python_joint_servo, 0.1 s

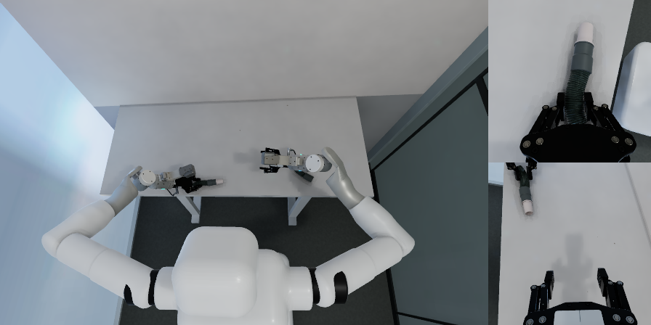R joints 49 58 -52 -106 21 20 47, 453 -105 168, 34 68 -65, 91 -8 40, 57. L joints -79 66 108 -93 -50 5 -37, 410 176 21, 19 -68 -70, -96 -27 0, 24. Camera 15 -36 1194, 39 1 -92, -1 -100 -1
right.servo_j([0.861, 1.011, -0.906, -1.858, 0.370, 0.347, 0.822])
right.gripper.move(0.057)
left.servo_j([-1.375, 1.156, 1.894, -1.624, -0.873, 0.086, -0.639])
left.gripper.move(0.024)

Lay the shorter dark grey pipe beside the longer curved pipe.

right.servo_j([0.882, 0.997, -0.913, -1.859, 0.352, 0.344, 0.839])
right.gripper.move(0.058)
left.gripper.move(0.010)
